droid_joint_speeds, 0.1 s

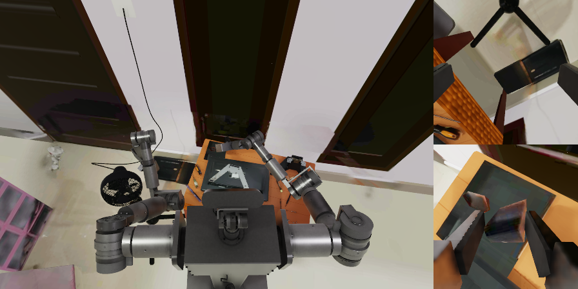R joints 151 -95 -131 -51 36 68 20, 632 14 65, 46 38 -80, 33 -91 -24, 31. L joints -121 -107 87 -104 21 134 -128, 458 411 117, -1 -1 -100, 68 73 -2, 80. Camera -198 27 1380, 54 2 -84, 0 -100 -2

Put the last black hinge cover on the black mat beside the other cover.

[-0.09, -0.10, 0.16, 0.19, -0.18, -0.11, -0.21, 0.64, 0.00, 0.00, 0.00, 0.00, 0.00, 0.00, 0.00, 0.00]
